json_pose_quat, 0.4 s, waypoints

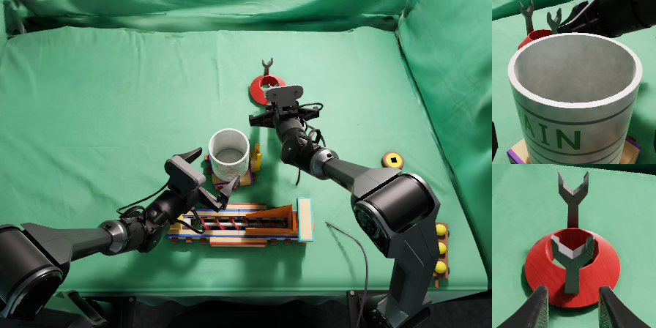R 487 -95 78, 86 13 -50, 15 -99 0, 30. L 303 51 108, 74 -61 -27, -63 -78 1, 99. Camera 0 0 851, 38 -2 -92, -2 -100 1
{"right": {"position": [0.487, -0.095, 0.078], "rotation": [0.037, -0.863, -0.066, -0.499], "gripper": 0.030}, "left": {"position": [0.303, 0.051, 0.108], "rotation": [0.206, 0.753, -0.265, 0.567], "gripper": 0.099}}

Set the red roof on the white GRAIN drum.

{"right": {"position": [0.525, -0.088, 0.056], "rotation": [0.039, -0.865, -0.068, -0.495], "gripper": 0.029}, "left": {"gripper": 0.100}}
